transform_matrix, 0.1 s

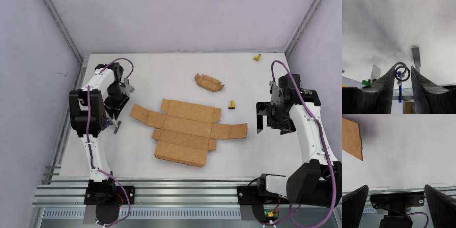R 212 -327 152, 23 -2 -97, -9 -100 0, 84. L 347 321 42, -14 7 -99, -44 -90 0, 23. Camera -167 21 946, 50 4 -87, 0 -100 -4
right matrix: 0.970 -0.091 0.225 0.212 -0.089 -0.996 -0.019 -0.327 0.226 -0.002 -0.974 0.152; gripper: 0.084
left matrix: 0.888 -0.436 -0.144 0.347 -0.430 -0.900 0.069 0.321 -0.160 0.001 -0.987 0.042; gripper: 0.023

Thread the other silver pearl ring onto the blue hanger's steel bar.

right matrix: 0.970 -0.090 0.225 0.212 -0.088 -0.996 -0.019 -0.327 0.226 -0.002 -0.974 0.152; gripper: 0.085
left matrix: 0.893 -0.428 -0.137 0.345 -0.422 -0.904 0.070 0.328 -0.154 -0.005 -0.988 0.039; gripper: 0.000
